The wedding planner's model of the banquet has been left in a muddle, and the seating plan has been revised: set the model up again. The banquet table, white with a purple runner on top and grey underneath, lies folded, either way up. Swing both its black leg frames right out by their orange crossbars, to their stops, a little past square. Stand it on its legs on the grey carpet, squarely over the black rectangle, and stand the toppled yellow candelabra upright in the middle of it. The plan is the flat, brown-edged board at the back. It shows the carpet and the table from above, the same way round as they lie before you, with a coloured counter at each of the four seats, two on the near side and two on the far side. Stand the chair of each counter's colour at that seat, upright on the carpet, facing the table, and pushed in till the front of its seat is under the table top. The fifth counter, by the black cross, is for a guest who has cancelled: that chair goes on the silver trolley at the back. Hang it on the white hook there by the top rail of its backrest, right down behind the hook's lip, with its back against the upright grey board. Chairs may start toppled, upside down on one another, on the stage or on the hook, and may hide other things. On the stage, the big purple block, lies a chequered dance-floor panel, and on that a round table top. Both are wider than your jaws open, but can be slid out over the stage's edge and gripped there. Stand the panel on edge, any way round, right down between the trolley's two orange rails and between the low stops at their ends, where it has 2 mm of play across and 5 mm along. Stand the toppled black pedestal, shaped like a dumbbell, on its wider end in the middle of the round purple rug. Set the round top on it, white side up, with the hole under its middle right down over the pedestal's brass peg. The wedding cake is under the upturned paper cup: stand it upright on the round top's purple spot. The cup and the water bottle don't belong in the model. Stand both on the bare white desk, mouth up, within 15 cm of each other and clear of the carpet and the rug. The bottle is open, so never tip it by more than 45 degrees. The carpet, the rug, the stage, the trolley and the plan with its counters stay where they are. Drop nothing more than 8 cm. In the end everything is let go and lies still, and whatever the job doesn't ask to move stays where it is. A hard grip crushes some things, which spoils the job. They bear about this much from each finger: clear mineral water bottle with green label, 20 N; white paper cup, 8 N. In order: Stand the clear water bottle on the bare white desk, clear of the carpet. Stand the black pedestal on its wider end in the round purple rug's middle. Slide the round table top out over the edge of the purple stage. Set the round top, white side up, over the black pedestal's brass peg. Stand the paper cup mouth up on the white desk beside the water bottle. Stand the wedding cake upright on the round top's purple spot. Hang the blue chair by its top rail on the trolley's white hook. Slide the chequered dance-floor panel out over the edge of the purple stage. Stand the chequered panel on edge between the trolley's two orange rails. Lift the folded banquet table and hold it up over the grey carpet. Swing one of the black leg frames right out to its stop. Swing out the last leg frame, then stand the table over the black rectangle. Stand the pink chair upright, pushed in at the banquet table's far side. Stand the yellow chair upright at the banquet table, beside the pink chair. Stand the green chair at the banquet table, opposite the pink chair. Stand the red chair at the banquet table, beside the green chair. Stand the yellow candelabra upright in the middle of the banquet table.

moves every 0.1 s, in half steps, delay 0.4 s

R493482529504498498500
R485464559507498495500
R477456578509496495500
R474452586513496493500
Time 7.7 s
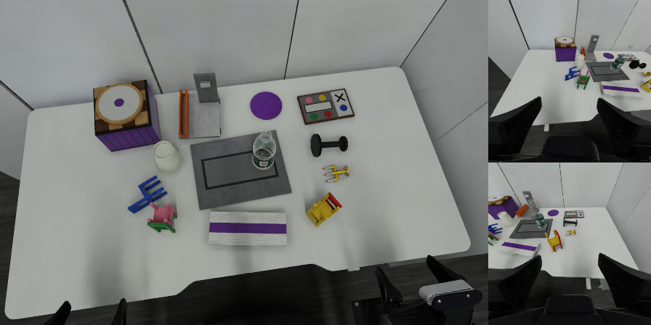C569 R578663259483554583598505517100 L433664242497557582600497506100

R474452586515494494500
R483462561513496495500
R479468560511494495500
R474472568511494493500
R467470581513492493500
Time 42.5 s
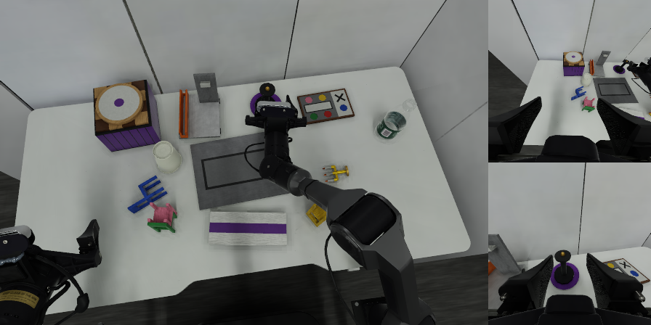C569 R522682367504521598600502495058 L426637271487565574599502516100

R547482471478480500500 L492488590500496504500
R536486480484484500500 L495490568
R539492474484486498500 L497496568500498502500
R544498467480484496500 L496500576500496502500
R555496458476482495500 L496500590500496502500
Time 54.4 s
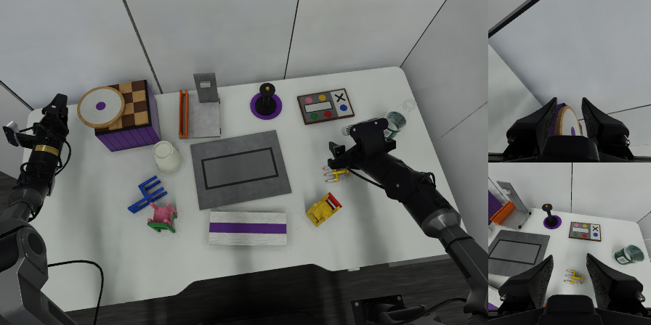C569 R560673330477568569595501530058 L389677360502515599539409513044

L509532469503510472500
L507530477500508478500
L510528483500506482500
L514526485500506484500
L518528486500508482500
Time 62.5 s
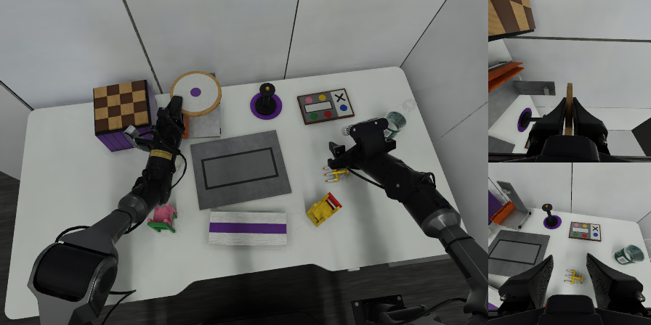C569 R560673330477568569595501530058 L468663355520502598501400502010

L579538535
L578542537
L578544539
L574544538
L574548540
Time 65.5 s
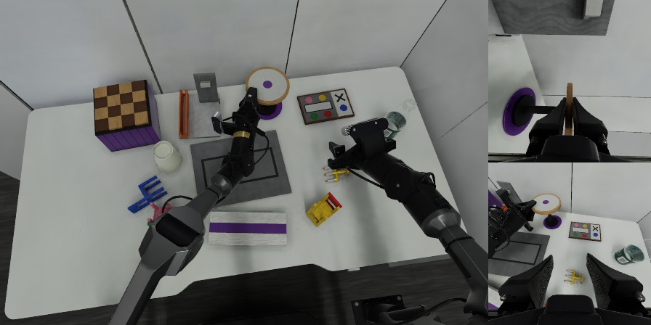C569 R560673330477568569595501530058 L512687377521505598501400505010

L503490494504498498490
L502490496
L500492498
L496494500
L494494499
L494500499
L496506500
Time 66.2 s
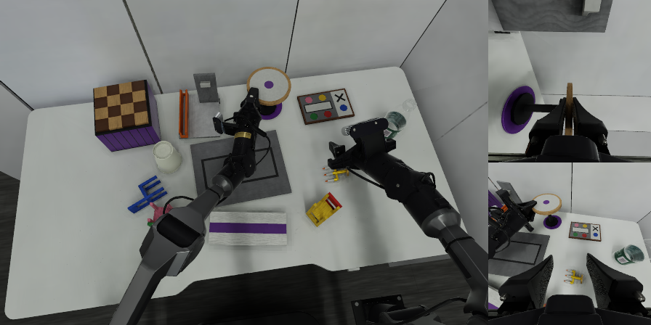C569 R560673330477568569595501530058 L512687376521505598501400505010

L496512500
L498518500
L500518500
L500512500
hold
hold
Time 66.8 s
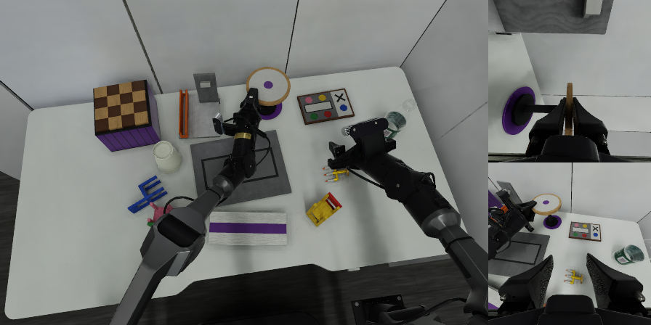C569 R560673330477568569595501530058 L512688376520504598501400504010

hold
hold
hold
hold
hold
hold
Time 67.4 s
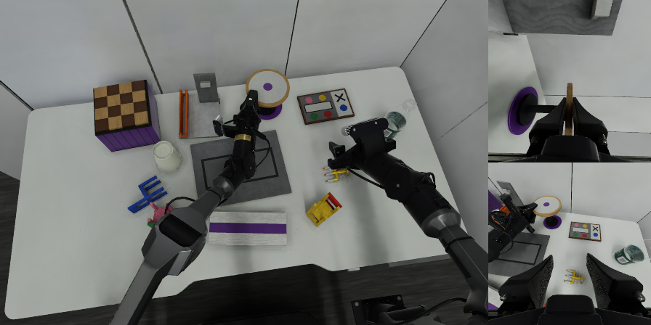C569 R560673330477568569595501530058 L512689376519504598500400504010

L500502500498500500520
L498502500498500500520
L498502500500500502516
hold
hold
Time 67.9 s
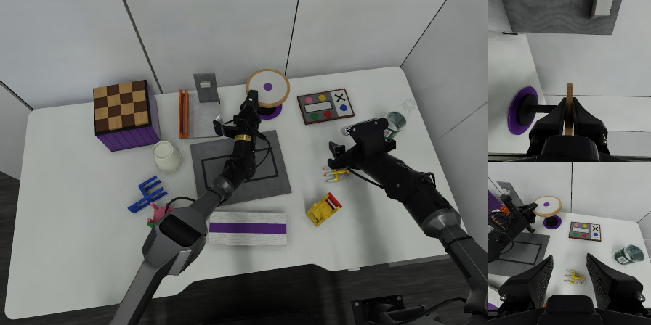C569 R560673330477568569595501530058 L512689376520503598500400503012

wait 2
L478502483
L458502465
L463496470
L475486487
L470484483499498506500
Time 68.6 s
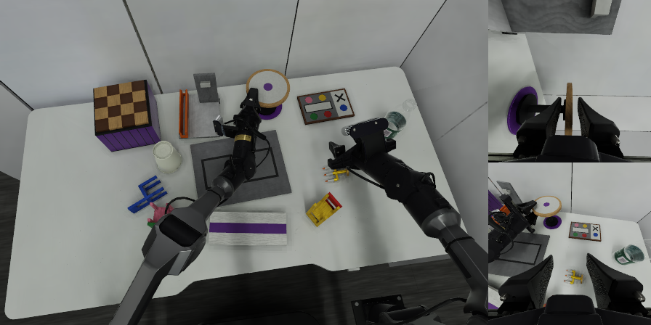C569 R560673330477568569595501530058 L512689376520503598500400503029

L455488467494498517500
L444488458491498529540
L438486459490498539540
L440484461489498545535
L442484461487500547516
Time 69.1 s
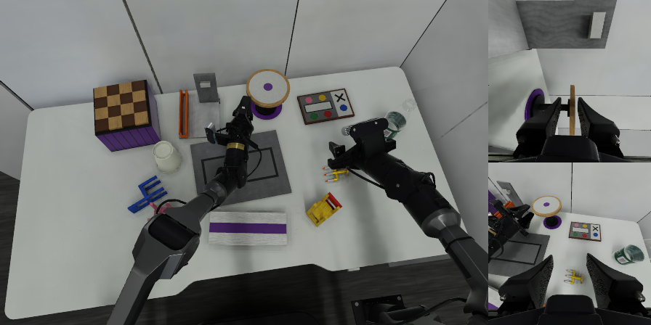C569 R560673330477568569595501530058 L506691370520507598504400506029

L444486462483500546505
L442488459481498544500
L438488459481498544500
L436488459481498544500
L438488459481498546500
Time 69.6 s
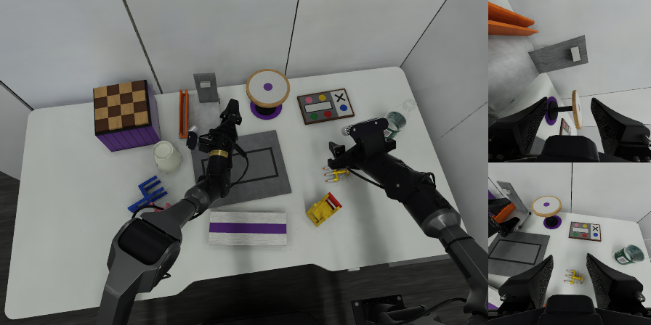C569 R560673330477568569595501530058 L495689361517519597531406513078

L438488459481498546500
L438488457481498546500
L439490455481498544500
L439492455479498544500
L441494455479496544500
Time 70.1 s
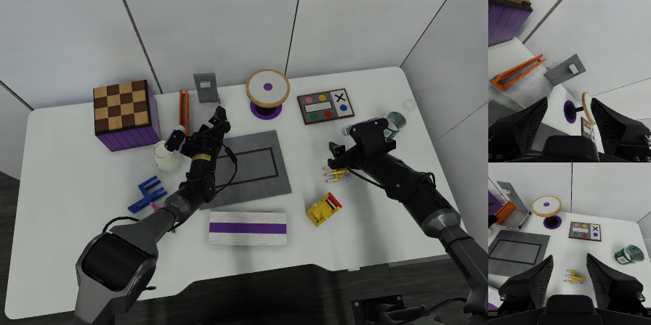C569 R560673330477568569595501530058 L483685352509533594559423522078

L441498455479498544500
L441504455479498544500
L441510455479498544500
L441514455481498544500
L438518457483498542500
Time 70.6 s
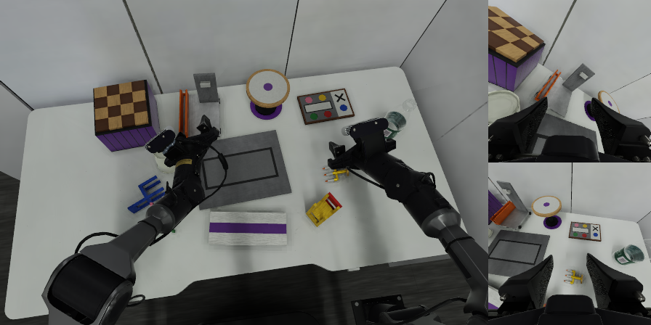C569 R560673330477568569595501530058 L470682344496544590580448530078

L444522462484498538500
L455518469487496529500
L464522480492496521500
L471522487494496515500
L477524491495498511500
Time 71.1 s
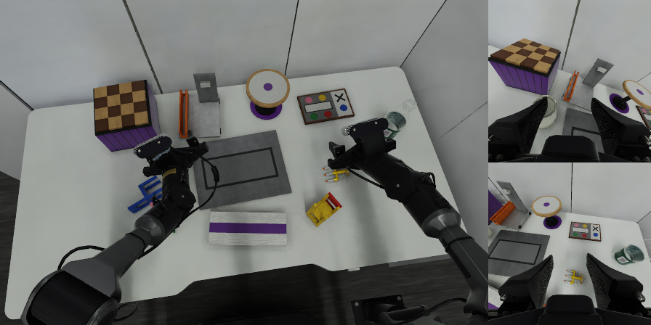C569 R560673330477568569595501530058 L459684335481551584592480533078

L480524496495498510500
L482526496495500510500
L482528496495500510500
L484528496495500510500
L484528496495498510500
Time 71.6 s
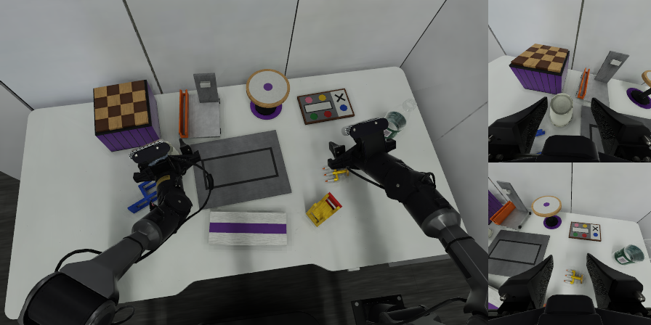C569 R560673330477568569595501530058 L452687331473552581594493535078

L488522497495498508500
L490516497496498504500
L492514497
L494512497
L494512495
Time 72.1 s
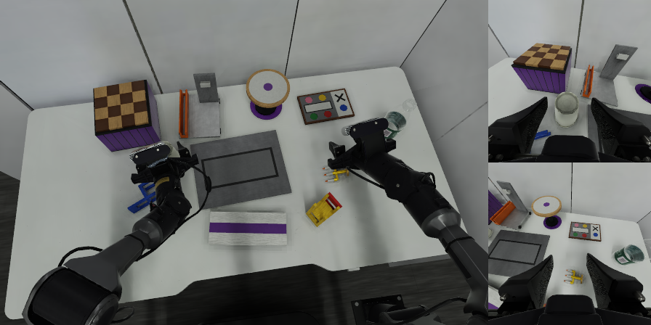C569 R560673330477568569595501530058 L450690331471552581594499534078

L494512495
L496512498
L496510498
L498506498
hold
hold
